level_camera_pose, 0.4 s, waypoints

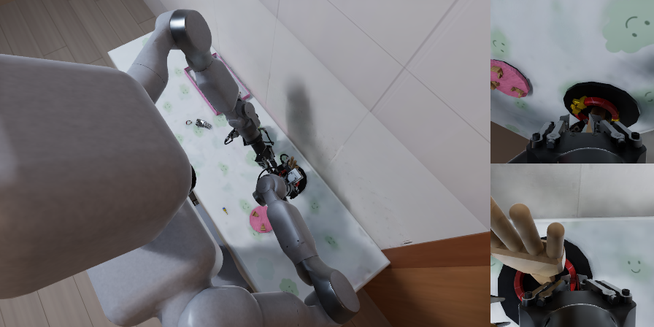R 210 1080 335, 43 86 29, 55 0 -83, 9. L 124 1038 382, 51 69 -52, 45 31 84, 29. Camera 1105, 0 93 38, 100 0 0
R553770334543586529555500417009 L531760345551569448545531584029

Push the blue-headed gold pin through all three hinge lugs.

R552770335543586529555500417000 L531759346551569448545531584030
